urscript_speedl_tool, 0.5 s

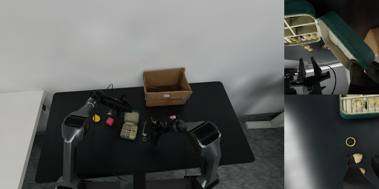R 59 993 358, -39 92 6, 24 4 97, 32. L -65 940 508, 78 62 -2, 16 -18 97, 18. Camera 1050, 1 83 55, 100 -1 0

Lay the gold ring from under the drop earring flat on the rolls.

speedl(in_tool([0.012, 0.002, 0.027, 0.00, -0.01, -0.03]), a=5) # right
rq_move(170) # right
speedl(in_tool([0.000, 0.000, 0.000, 0.00, 0.00, 0.00]), a=5) # left
rq_move(213) # left
